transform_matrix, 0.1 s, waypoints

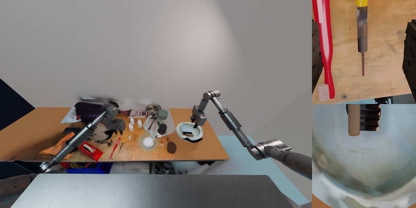R 562 -340 211, 0 0 -100, 100 -3 0, 53. L 500 308 167, 1 -1 -100, -15 -99 1, 38. Base. Camera 83 -1 832, 77 0 -64, 0 -100 1
right matrix: 0.030 1.000 -0.003 0.562 1.000 -0.030 0.004 -0.340 0.004 -0.003 -1.000 0.211; gripper: 0.053
left matrix: 0.989 -0.146 0.008 0.500 -0.146 -0.989 -0.009 0.308 0.009 0.008 -1.000 0.167; gripper: 0.038
base: 0.000 0.000 0.000

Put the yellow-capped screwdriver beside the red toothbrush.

done
